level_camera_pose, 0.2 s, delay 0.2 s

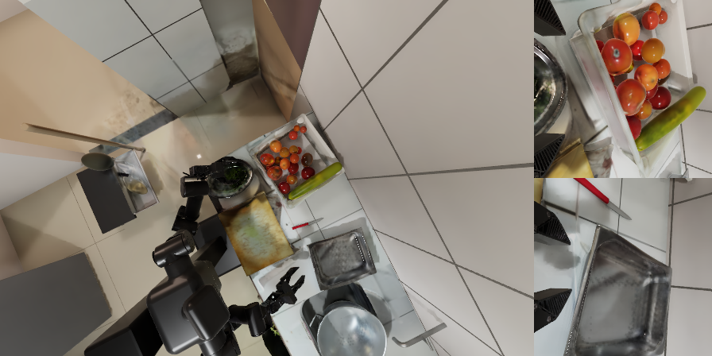R 184 1212 -461, 68 59 44, 54 0 -84, 51. L -153 1196 109, 81 58 6, 9 -2 -100, 103. Camera 1339, 0 100 6, 100 0 0
R546803135568559544554500416051 L462799277581558506509498400103

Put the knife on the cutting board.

R545807163572558537546500411050
